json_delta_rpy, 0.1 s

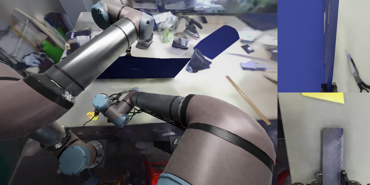R 247 183 20, 0 0 -100, 99 -14 0, 29. L 588 48 310, 0 0 -100, -100 1 0, 9. Camera 77 13 769, 44 -4 -90, -4 -100 2

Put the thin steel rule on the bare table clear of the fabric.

{"right": {"grip": 0.21}, "left": {"grip": 0.00}}
